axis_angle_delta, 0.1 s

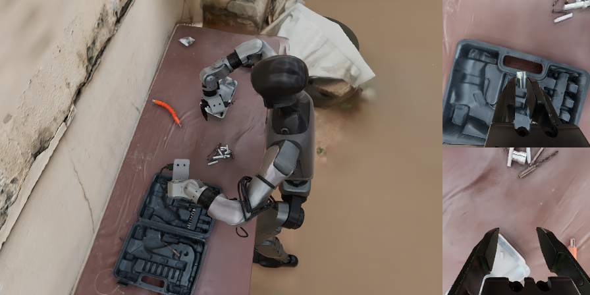R 257 -168 68, -15 21 -97, 86 50 -2, 53. L 292 147 61, 7 -50 -86, -99 -16 2, 14. Camera 73 674 1119, 10 -55 -83, -98 -19 1

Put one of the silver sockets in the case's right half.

right position: -0.4 3.0 -0.1; rotation: 0.87 0.34 -0.36 2.3; gripper: 5.6
left position: 1.2 1.4 -1.7; rotation: 0.06 -0.10 0.99 5.7; gripper: 0.0
